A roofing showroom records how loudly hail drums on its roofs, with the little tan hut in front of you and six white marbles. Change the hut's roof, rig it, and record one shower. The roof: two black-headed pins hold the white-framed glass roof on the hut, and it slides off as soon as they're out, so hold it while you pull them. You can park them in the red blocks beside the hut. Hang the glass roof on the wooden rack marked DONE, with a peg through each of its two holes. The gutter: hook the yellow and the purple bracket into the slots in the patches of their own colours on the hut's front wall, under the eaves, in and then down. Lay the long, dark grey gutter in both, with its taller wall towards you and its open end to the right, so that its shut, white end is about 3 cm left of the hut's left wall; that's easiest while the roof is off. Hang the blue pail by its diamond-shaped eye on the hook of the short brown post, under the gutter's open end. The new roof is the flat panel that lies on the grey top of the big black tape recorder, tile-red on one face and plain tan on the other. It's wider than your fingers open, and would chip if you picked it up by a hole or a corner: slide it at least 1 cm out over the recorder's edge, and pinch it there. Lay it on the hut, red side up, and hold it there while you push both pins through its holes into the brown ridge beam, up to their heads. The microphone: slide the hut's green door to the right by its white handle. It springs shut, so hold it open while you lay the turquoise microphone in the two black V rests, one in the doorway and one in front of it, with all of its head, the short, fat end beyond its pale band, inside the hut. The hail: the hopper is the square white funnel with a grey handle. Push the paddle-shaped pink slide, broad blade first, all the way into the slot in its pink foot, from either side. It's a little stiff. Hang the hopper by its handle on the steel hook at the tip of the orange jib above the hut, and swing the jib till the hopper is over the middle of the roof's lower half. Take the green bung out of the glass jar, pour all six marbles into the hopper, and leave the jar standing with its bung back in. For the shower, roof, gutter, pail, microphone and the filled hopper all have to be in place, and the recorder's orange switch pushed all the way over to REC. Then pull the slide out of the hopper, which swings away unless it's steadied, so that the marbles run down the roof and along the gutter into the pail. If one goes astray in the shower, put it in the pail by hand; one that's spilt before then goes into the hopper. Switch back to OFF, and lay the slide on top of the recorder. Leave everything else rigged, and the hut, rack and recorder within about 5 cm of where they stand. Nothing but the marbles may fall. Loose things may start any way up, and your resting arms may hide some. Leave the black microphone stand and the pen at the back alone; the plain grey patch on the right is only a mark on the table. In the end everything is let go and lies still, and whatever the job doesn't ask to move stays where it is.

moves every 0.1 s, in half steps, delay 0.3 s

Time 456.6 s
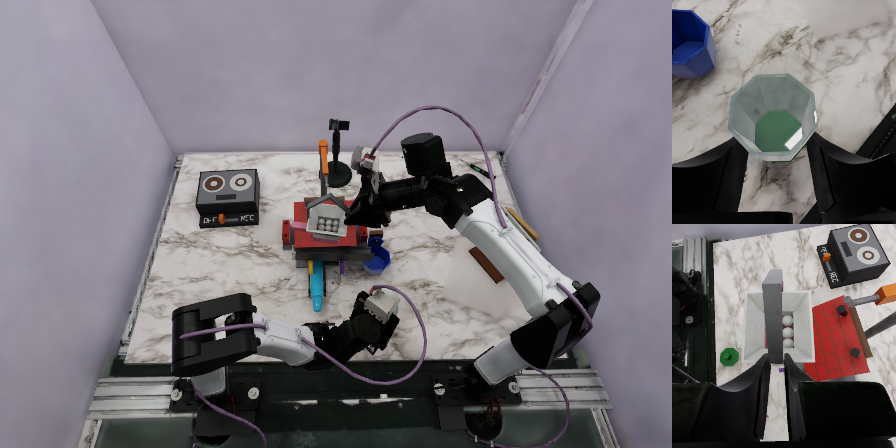C557 R509656360410542509512503599012 L537723330565537567573493432054

R506510524502508496490 L506502516510496491490
R507506523502508496490 L499510511507496496490
R507506523502508496490 L495510512507494499490
R506506522502508496490 L494508511506494500490
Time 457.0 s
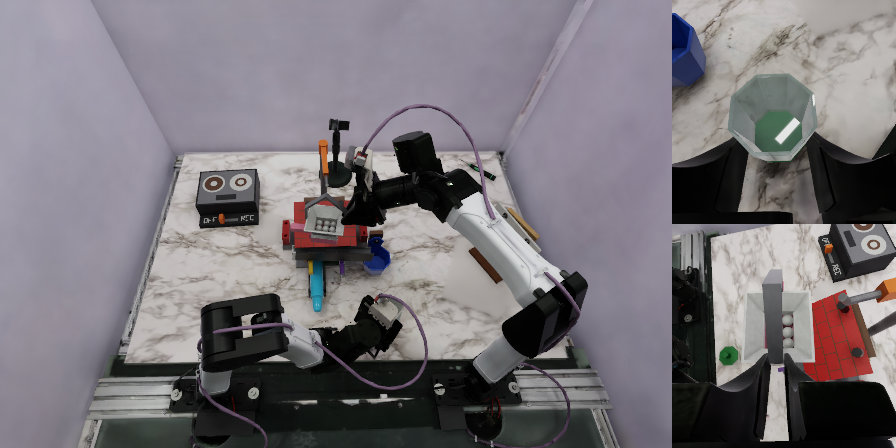C557 R507661363411545508512508599012 L540728331567533567571498430054

R506506522502508496490 L491510511504494502490
R506506522502508496490 L489510512504494502490
R506506522502508496490 L489510512504494502490
R506506522502508496490 L490512509505494503490
